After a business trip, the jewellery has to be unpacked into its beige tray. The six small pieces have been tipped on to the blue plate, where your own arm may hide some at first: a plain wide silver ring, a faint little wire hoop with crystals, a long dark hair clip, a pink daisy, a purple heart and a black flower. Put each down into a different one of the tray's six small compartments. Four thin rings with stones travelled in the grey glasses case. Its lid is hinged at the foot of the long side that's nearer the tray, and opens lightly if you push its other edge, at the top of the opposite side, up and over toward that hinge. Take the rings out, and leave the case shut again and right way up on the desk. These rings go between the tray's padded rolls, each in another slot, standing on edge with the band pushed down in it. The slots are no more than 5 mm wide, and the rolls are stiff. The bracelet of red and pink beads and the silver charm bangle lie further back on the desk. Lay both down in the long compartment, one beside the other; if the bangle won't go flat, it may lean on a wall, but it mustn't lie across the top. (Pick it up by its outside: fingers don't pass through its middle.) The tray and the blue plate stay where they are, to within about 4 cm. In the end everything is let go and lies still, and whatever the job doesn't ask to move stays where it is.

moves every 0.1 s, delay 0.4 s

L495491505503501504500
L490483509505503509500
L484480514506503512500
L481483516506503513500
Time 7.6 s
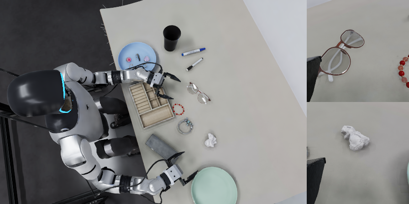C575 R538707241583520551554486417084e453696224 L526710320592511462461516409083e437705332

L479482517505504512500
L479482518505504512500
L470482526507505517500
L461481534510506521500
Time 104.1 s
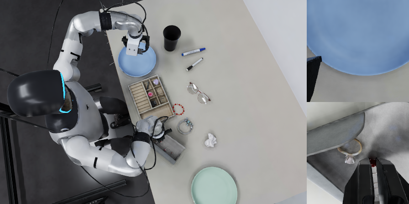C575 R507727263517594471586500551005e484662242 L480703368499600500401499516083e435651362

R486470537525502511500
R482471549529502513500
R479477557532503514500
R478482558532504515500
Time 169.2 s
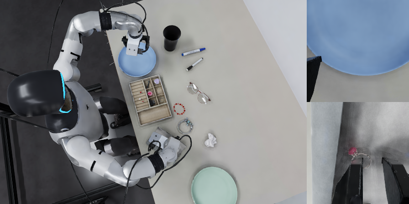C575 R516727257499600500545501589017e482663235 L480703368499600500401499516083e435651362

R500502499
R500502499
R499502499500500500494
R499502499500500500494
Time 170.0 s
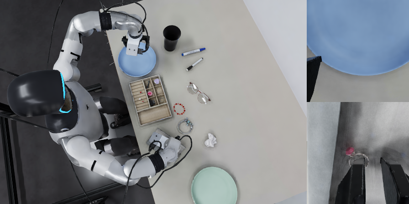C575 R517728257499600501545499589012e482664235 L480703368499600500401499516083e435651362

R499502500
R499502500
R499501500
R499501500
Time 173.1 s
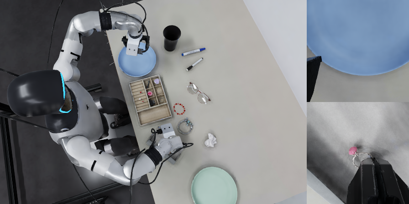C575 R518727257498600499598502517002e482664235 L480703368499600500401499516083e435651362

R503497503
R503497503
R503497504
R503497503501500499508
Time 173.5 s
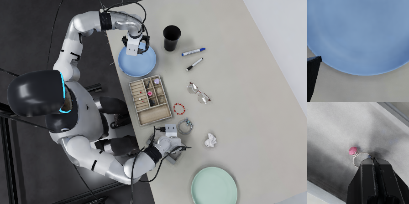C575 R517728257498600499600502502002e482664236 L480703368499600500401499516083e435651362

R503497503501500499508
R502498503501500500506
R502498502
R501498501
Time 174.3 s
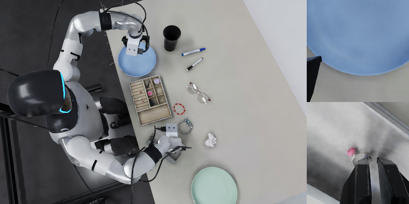C575 R518727257499600500600501501008e482664236 L480703368499600500401499516083e435651362

R499481499
R498485499497492498513
R496492499493483495513
R495497499488474493507e498497494
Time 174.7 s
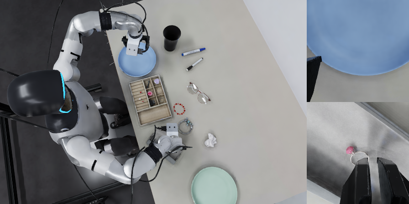C575 R518724258500600501600500501008e482663236 L480703368499600500401499516083e435651362

R494498499485469492500e498498495
R495498500484467493500
R494499499483466494500
R494500499484471496500
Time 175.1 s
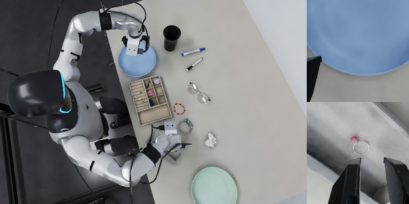C575 R518720258503600497599497513020e482660235 L480703368499600500401499516083e435651362

R494502499485476497500
R496503498489485498500
R498503498493490499500
R498502498496495500500
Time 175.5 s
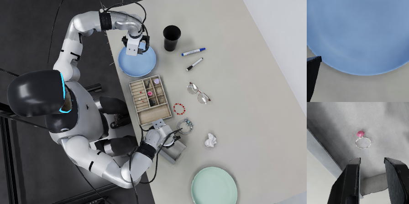C575 R515719259517597482583496555021e482658234 L480703368499600500401499516083e435651362

R499501499498497500500
hold
hold
hold
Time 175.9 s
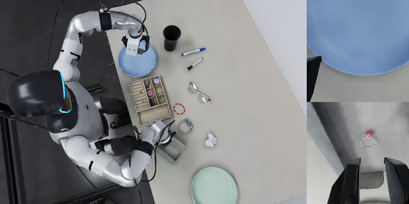C575 R514719259521595476575500566021e482657235 L480703368499600500401499516083e435651362

hold
hold
hold
R498506501500500500496
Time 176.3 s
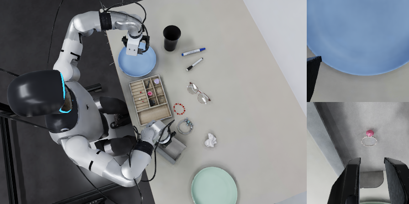C575 R514719259522594475574501567021e482657235 L480703368499600500401499516083e435651362

R496512502
R496517502
R496518502
R497514500
R500510498
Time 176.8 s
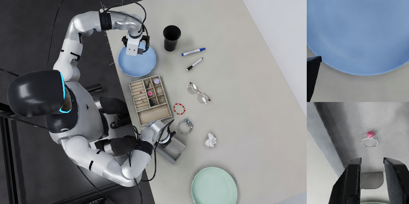C575 R514721260522594475574501567017e482658236 L480703368499600500401499516083e435651362

R501506498
R501504498
R501504497
R501505496
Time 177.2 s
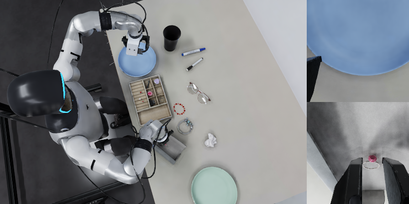C575 R512725261521595475573501568017e483661237 L480703368499600500401499516083e435651362

R501505497
R500505498
R500504498500501500494
R499503498500502500494
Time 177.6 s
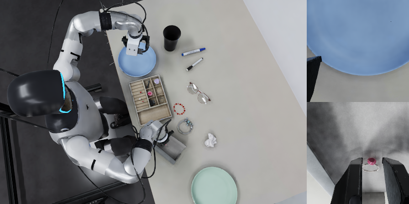C575 R513727260522594475574501568017e483662237 L480703368499600500401499516083e435651362

R499502498500502500491
R499502498500501501493
R499502498500501501495
R499502498500501501495
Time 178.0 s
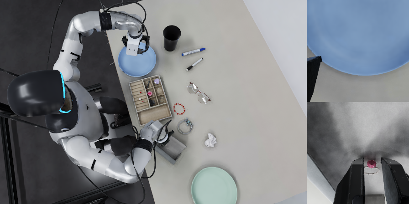C575 R513727260522594475574500568013e483662237 L480703368499600500401499516083e435651362

R499501498500501501495
R499501498500501501495
R499501498500501500504
R499501498
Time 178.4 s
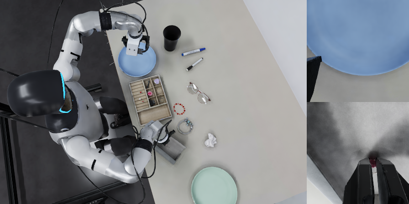C575 R513728260522594475574500567005e483662237 L480703368499600500401499516083e435651362

hold
hold
hold
R500496499
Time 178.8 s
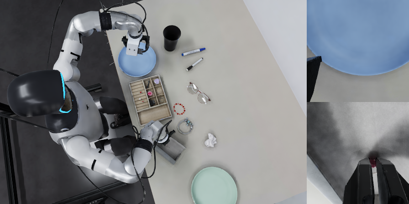C575 R513728260522594475574500567005e483662237 L480703368499600500401499516083e435651362

R500491499
R500479500
R502469504
R496466517510500501500
R488469528519502504500
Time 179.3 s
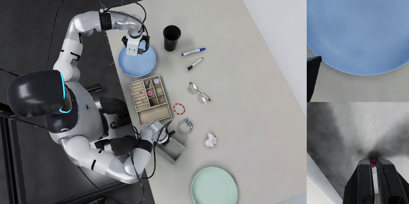C575 R513727259521594475575500566005e483662237 L480703368499600500401499516083e435651362

R479471542529504507500
R475471552535505509500
R472474558537506511500
R470477559537507512500
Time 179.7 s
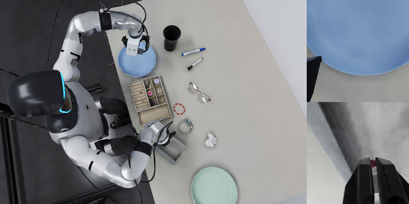C575 R512719259519596478577499563005e481657234 L480703368499600500401499516083e435651362

R470480560537507513500
R469483559537508514500
R470489559536507516500
R469493559536506517500
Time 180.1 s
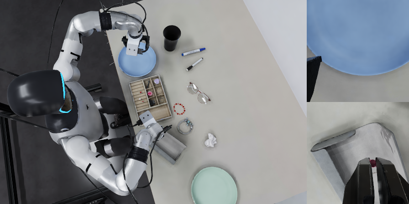C575 R501712277503598520585487551005e479658229 L480703368499600500401499516083e435651362

R476498549531504514500
R484502539526503511500
R493501526519501506500e493527504
R497500517513501503500e494520503
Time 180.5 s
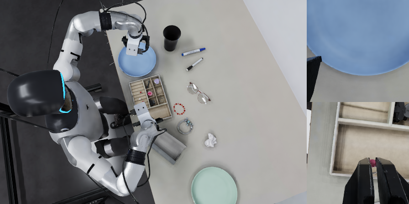C575 R490711292489584553592488537005e478665227 L480703368499600500401499516083e435651362

R502495510508500499500
R502492507505499498500
R501491506503498498500
R500492506503498498500
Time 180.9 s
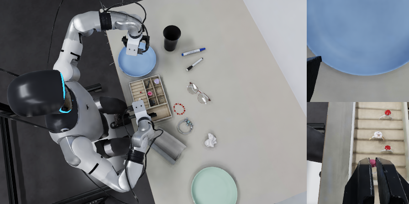C575 R484715303481565574595495529005e475676228 L480703368499600500401499516083e435651362

R500493506503499498500
R500492506503499498500
R500493504
R499495503
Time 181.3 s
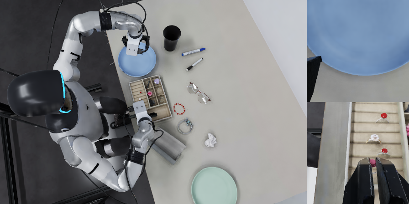C575 R484716304481563576596495528005e474678228 L480703368499600500401499516083e435651362

R500497502
R500499501
hold
hold
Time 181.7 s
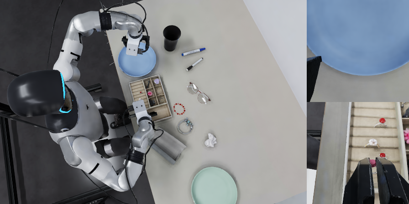C575 R484714305481561577595493529005e474678228 L480703368499600500401499516083e435651362

hold
R501504501
R501508501500500499500
R502510500
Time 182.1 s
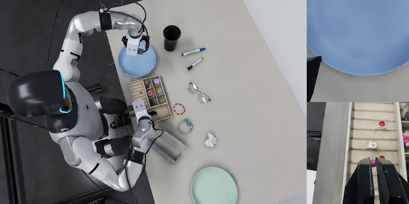C575 R484714305481561577595492529005e475679228 L480703368499600500401499516083e435651362

R500511498
R499509498
R499508498
R499506498
R499505498
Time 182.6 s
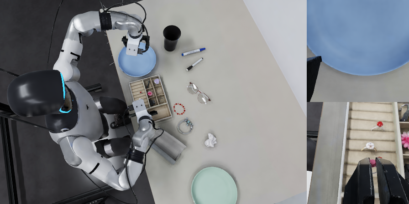C575 R485715306482560578595490529005e474679229 L480703368499600500401499516083e435651362

R498504498
R498504498
R499504498
R499503498
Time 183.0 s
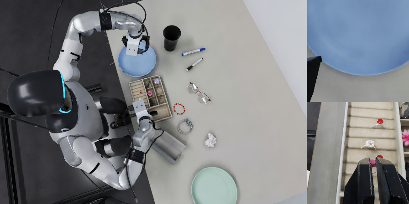C575 R485716306482560578595490529005e474680229 L480703368499600500401499516083e435651362

R500501499
hold
hold
R501501499
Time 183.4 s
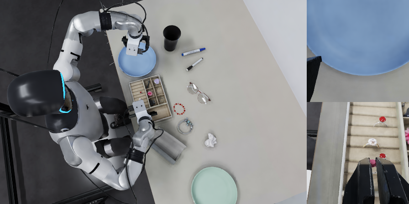C575 R484717305482561577595491529005e474680229 L480703368499600500401499516083e435651362

hold
R501502499
R500502499
R500503500
R499502500
R500502500
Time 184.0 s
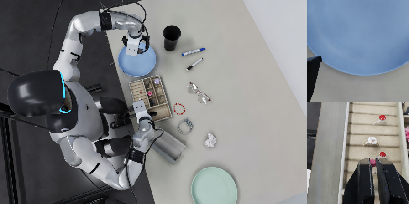C575 R485717305482561577595491529005e474680229 L480703368499600500401499516083e435651362

R499502501
R499502501
R499503501
R499503500
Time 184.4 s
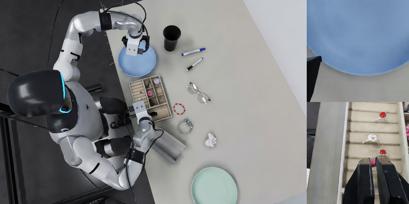C575 R485718305482561577595491529005e474680229 L480703368499600500401499516083e435651362

R499503500
R500502501
R500503501
R499502501
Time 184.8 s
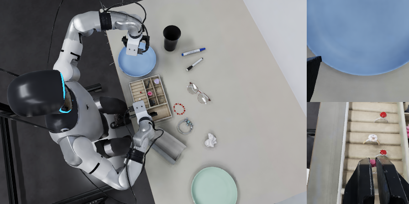C575 R485719305482561577595491529005e474681229 L480703368499600500401499516083e435651362

R499502501
hold
hold
hold
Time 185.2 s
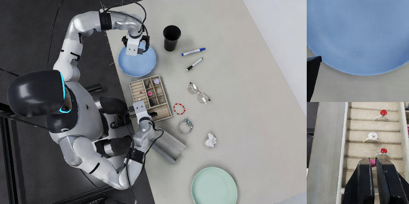C575 R485719305482561577595491529005e474681229 L480703368499600500401499516083e435651362

hold
hold
hold
R500501500
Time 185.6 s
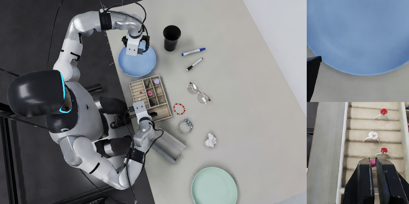C575 R485720305482561577595491529005e474681229 L480703368499600500401499516083e435651362

R500503500
R500504500
R500504499
R500503499
R500503499
R499503499499500500514
R499502499499500500512
R500501499499500501507
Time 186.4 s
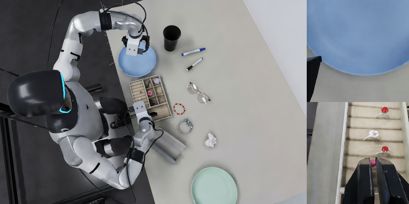C575 R485720306482560578595491529005e473682229 L480703368499600500401499516083e435651362

hold
hold
hold
hold
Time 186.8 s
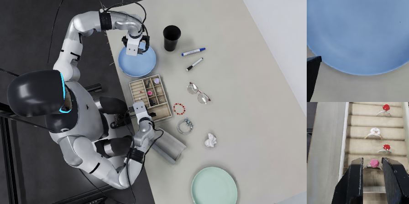C575 R485721305482561577595491529016e473682229 L480703368499600500401499516083e435651362

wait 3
R500490500
R500480500
R509472492491502500500
R519471484482504500500
R533476472472508501500
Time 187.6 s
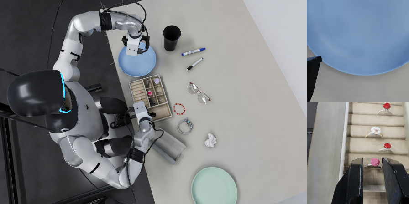C575 R485721305481561577595492530016e474681230 L480703368499600500401499516083e435651362

R541482463466510502500
R549490455463513501494
R552497451462515500494
R544503458469513499492
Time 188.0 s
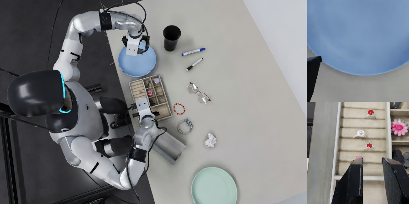C575 R491710301484574565596495529016e479671232 L480703368499600500401499516083e435651362

R537504464475512498493
R532504469479510497495
R532502472480508496500
R528502475483507496500
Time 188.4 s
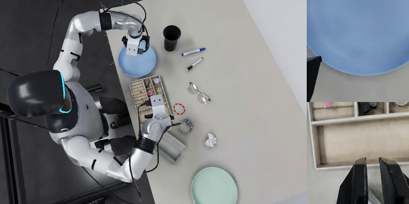C575 R505706290490593535598504519009e483659239 L480703368499600500401499516083e435651362

R525502477485506496500
R522502479487506495500
R522502481487505495500
R519502483489505495500
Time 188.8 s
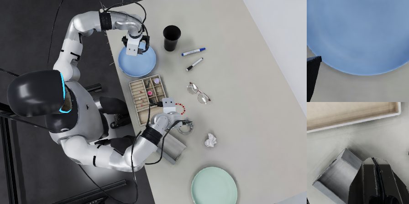C575 R514707282493599512599506509000e485656247 L480703368499600500401499516083e435651362

R517502484491504496500
R512499487494503496500
R509498491496502497500
R505498493497501498500
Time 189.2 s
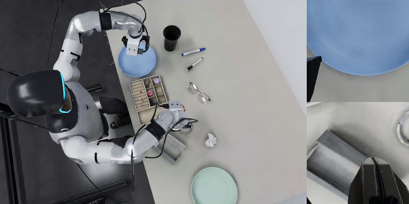C575 R520709277496600498600504504000e485656253 L480703368499600500401499516083e435651362

R505498493497501498500
R505498493497501498500
R505498493497501498500
R504498495
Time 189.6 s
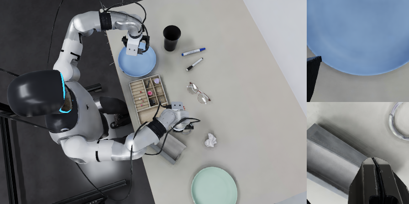C575 R523710275498600494600503501000e485657256 L480703368499600500401499516083e435651362

R502498498
R501498499
R501499500
hold
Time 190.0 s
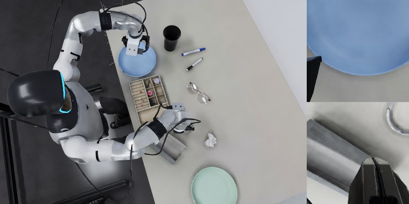C575 R523710274498600492600502500000e485657256 L480703368499600500401499516083e435651362

hold
hold
hold
R505510501
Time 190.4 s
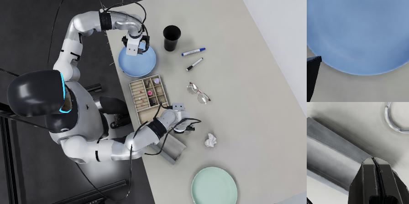C575 R524709273499600491600501500000e485657256 L480703368499600500401499516083e435651362

R509520501
R507525498
R504523492
R498515491
R494509493
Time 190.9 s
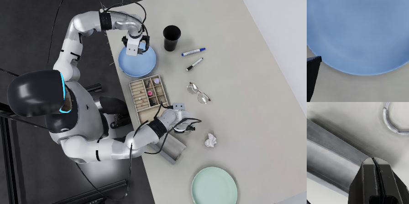C575 R524712275498600491600502502000e485659258 L480703368499600500401499516083e435651362

R491503493
R489502493
R487498491
R486495490
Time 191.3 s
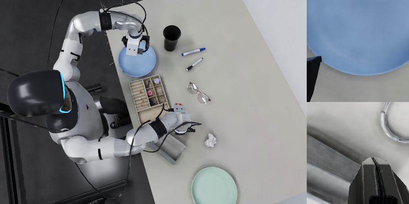C575 R526717272500600490600500501000e485662258 L480703368499600500401499516083e435651362

R484493488
R483492488
R482494487e495485475
R481497487e493487475
